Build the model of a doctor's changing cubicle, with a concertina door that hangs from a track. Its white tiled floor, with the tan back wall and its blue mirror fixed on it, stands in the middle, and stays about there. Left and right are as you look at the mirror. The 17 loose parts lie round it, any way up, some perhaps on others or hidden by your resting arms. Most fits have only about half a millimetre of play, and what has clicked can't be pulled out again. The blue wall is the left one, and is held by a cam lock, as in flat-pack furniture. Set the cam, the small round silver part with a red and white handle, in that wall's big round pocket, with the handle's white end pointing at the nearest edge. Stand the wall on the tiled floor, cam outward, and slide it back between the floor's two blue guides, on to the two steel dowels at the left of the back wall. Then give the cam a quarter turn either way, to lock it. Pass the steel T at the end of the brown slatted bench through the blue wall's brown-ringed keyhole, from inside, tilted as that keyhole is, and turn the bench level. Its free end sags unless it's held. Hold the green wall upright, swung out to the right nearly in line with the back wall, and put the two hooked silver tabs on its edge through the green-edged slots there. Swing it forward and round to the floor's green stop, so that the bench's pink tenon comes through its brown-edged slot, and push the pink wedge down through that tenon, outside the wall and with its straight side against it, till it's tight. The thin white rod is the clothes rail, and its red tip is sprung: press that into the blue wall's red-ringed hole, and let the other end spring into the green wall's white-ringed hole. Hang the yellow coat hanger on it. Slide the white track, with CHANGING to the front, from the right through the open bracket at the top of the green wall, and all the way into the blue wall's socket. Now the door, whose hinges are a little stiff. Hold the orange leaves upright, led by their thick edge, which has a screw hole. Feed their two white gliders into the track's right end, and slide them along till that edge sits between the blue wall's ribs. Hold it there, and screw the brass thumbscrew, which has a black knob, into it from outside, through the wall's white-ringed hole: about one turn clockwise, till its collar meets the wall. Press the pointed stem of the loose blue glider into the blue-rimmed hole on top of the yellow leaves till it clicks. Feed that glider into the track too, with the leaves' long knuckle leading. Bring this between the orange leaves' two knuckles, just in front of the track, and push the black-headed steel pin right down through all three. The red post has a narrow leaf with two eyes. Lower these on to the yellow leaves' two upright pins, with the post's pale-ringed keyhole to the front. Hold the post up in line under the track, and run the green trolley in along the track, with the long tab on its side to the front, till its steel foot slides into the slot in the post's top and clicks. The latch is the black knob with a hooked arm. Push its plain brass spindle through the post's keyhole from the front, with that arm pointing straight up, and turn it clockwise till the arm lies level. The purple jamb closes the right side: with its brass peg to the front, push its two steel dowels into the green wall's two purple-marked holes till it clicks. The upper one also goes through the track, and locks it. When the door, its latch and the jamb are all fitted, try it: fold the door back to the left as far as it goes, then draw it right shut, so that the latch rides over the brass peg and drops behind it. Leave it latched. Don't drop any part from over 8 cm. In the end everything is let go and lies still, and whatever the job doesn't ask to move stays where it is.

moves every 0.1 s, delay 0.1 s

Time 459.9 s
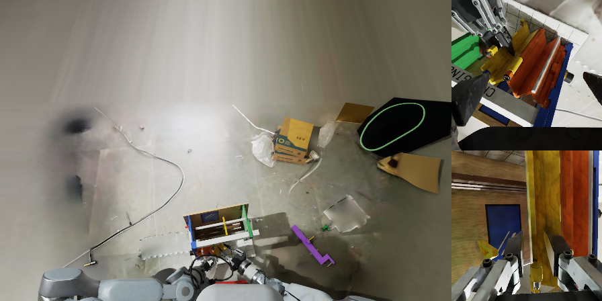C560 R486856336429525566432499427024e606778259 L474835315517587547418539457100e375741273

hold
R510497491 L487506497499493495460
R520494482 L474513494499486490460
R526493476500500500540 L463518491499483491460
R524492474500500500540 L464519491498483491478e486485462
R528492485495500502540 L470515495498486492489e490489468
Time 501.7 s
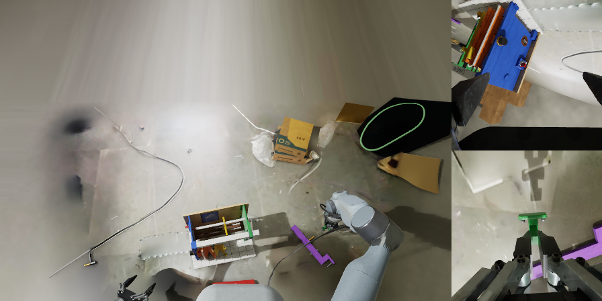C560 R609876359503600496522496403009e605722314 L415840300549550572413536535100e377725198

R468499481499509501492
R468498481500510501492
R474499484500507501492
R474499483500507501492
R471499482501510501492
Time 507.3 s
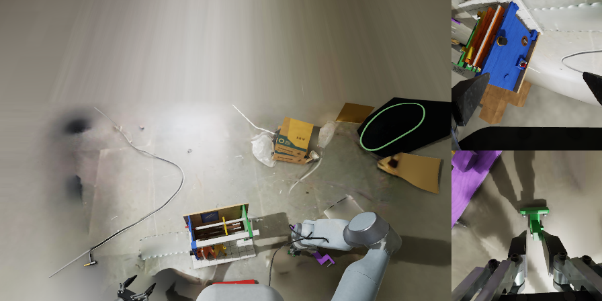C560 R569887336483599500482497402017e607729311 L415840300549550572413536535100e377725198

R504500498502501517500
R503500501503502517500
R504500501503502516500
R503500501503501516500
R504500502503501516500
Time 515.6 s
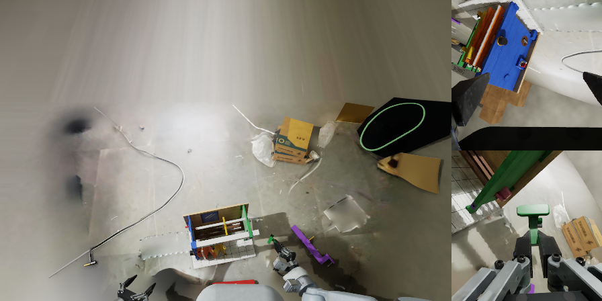C560 R545847340464542584550433555009e632749257 L415840300549550572413536535100e377725198

R492490500491512511492
R492491500491512512492
R492492500491512512492
R492491501491512511492
R492491501490512511492
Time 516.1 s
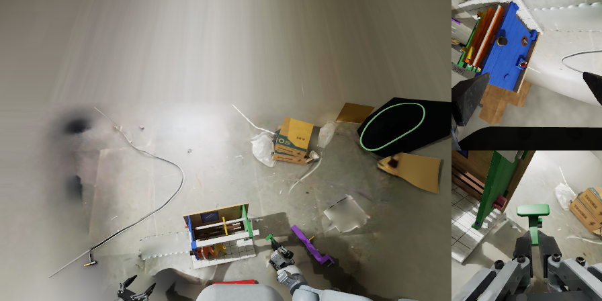C560 R543844340474550583574455550009e631751256 L415840300549550572413536535100e377725198

R492490501491512511492
R492490501491512512492
R492491500491512512492
R493490501491513511492
R492491501491512511492
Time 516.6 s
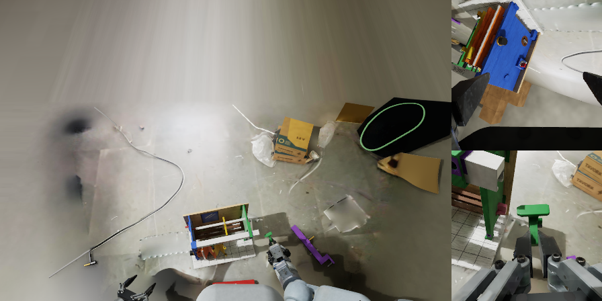C560 R540841340482560578591480537009e630753255 L415840300549550572413536535100e377725198

R492490501491512511492
R493490501491512511492
R491490501491512512492
R494493502495507507492
R497495502499502502492
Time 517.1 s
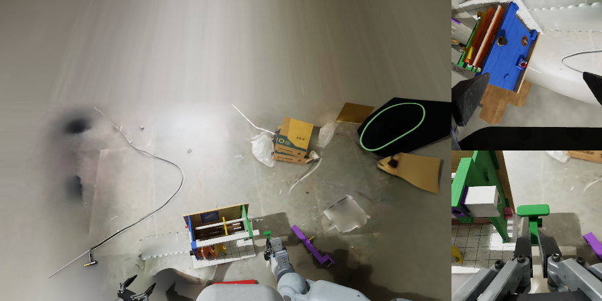C560 R537837340485568571598501520009e629755255 L415840300549550572413536535100e377725198

hold
hold
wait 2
R495499500
R491499501501499499492
R489499500
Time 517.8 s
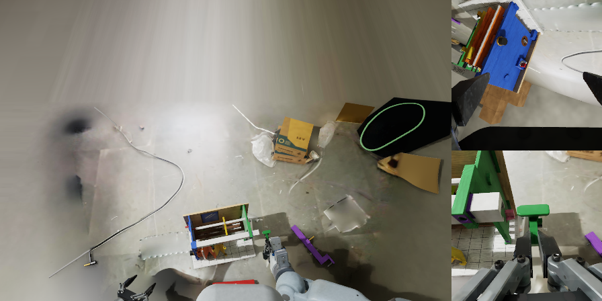C560 R535837340485568572598501520009e628756256 L415840300549550572413536535100e377725198

R490499499
R491500498
R492500498
R494501498
R494501498
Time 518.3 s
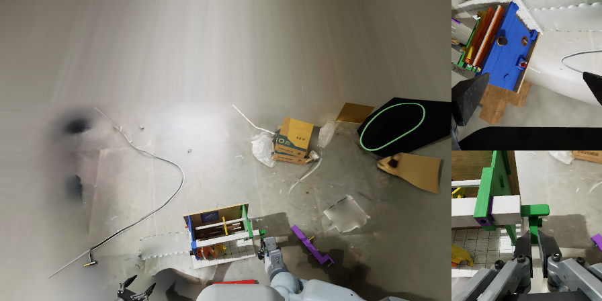C560 R531836340485568572598501520009e625760257 L415840300549550572413536535100e377725198

R493501498
R493501498
R496501499
hold
hold
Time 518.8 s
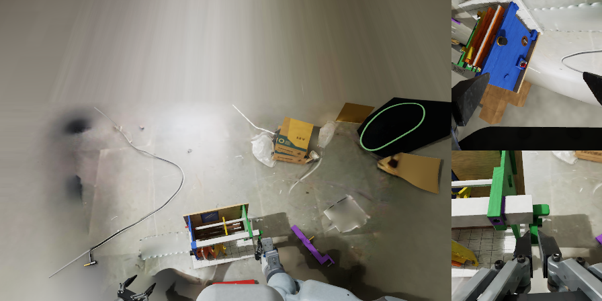C560 R529836339485568572598501520009e623762257 L415840300549550572413536535100e377725198

hold
R494501498
R487501497
R482501496
R483501496
R483501496
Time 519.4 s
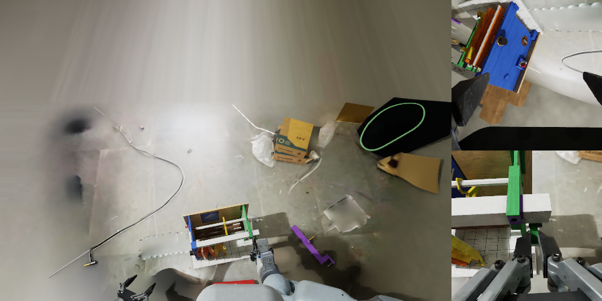C560 R523836338485568572598500520009e620766259 L415840300549550572413536535100e377725198

R483501496
R483500496
R487501497
R490501498
R495500499
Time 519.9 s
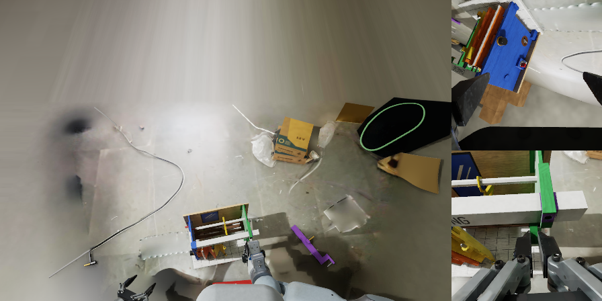C560 R515837337485568572598500521009e614771260 L415840300549550572413536535100e377725198

R496500499
R495500499
R492500498
R493501498
R494501499
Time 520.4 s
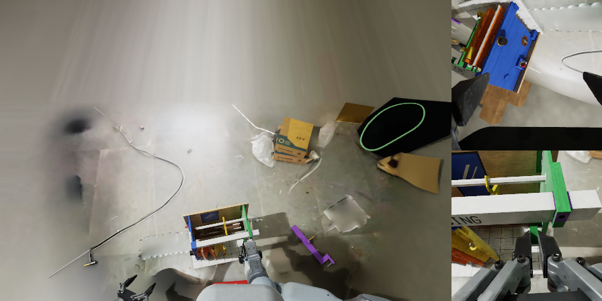C560 R512837336485568572598500521009e612773260 L415840300549550572413536535100e377725198

R497501500
hold
hold
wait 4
R500500500500500500514
R499500500500500500506
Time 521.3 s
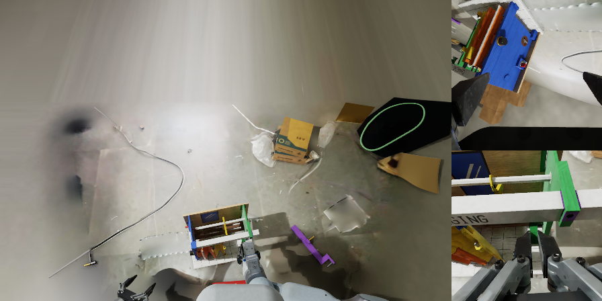C560 R511837336485568572598500521010e611774260 L415840300549550572413536535100e377725198

R499500500500500500509
hold
hold
hold
hold
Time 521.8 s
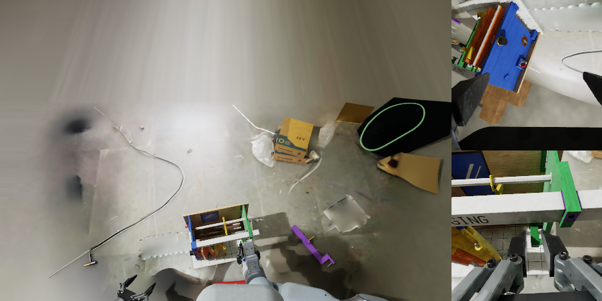C560 R511837336485568572598500521018e611774260 L415840300549550572413536535100e377725198

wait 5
R502488495
R503477489
R506469493
R509468499
R509480500500495500531
R505494496500491499531
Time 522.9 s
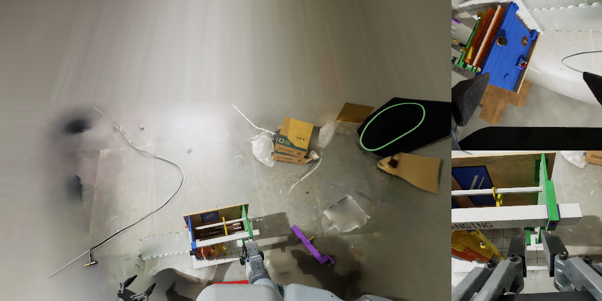C560 R514825333483568571597500523027e616769259 L415840300549550572413536535100e377725198

R504512490499486497522e521479496
R501521486499482496506
R504528485498482495500
R505529485498482495500
R505528486498482496500
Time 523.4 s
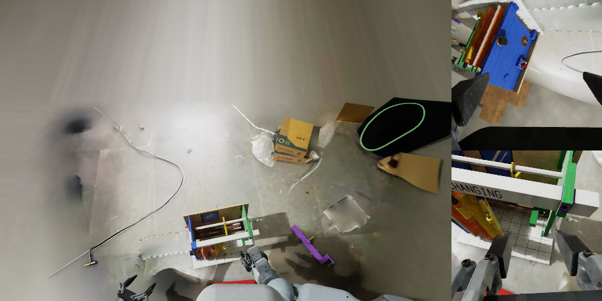C560 R514835326466571562586496551049e625759259 L415840300549550572413536535100e377725198

R505529486498482495500
R505528486498482495500
R505527486498482496500
R507527487497482495500
R507528487497482495500
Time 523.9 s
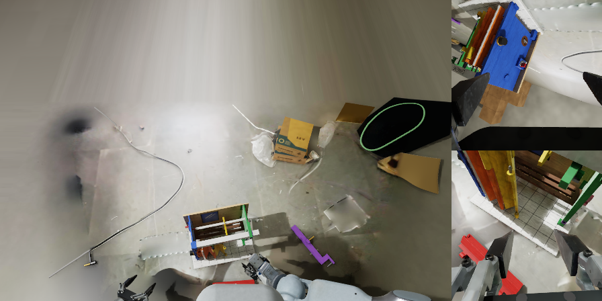C560 R514848318453576544563494577049e629752262 L415840300549550572413536535100e377725198

R506526488498482495500
R506527487497482495500
R505526488497482496500
R505526489497482496500
R506526488497482495500
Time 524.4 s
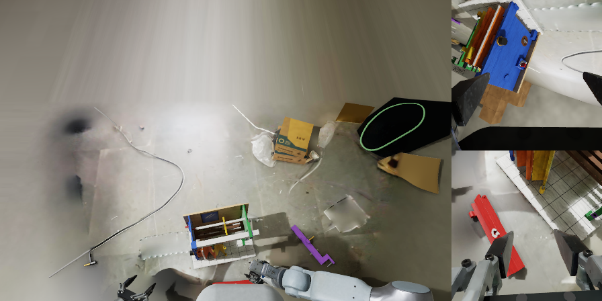C560 R515861310447582523534496594049e628750268 L415840300549550572413536535100e377725198

R505525489497483496500
R503515495498490498500
R504514495498491497500
R502514492498489497500
R502514493498489498500
